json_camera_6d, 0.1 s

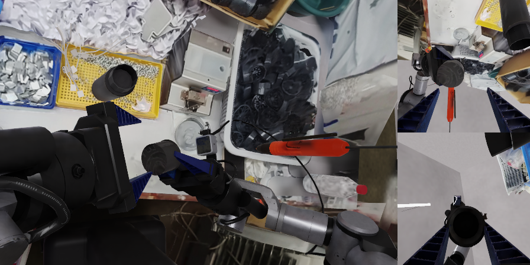R -61 44 559, -52 -53 -67, -84 17 52, 55. L -92 25 484, 31 -10 94, -20 -98 -4, 82. Camera 803, 43 -6 -90
{"right": {"position": [-0.061, 0.044, 0.559], "rotation": [0.163, -0.833, 0.528, -0.837, 0.167, 0.522], "gripper": 0.055}, "left": {"position": [-0.092, 0.025, 0.484], "rotation": [-0.927, 0.179, 0.328, -0.202, -0.979, -0.037], "gripper": 0.082}}

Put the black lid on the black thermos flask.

{"right": {"position": [-0.071, 0.024, 0.545], "rotation": [0.064, -0.819, 0.570, -0.915, 0.179, 0.361], "gripper": 0.014}, "left": {"position": [-0.092, 0.025, 0.484], "rotation": [-0.928, 0.179, 0.328, -0.202, -0.979, -0.037], "gripper": 0.083}}
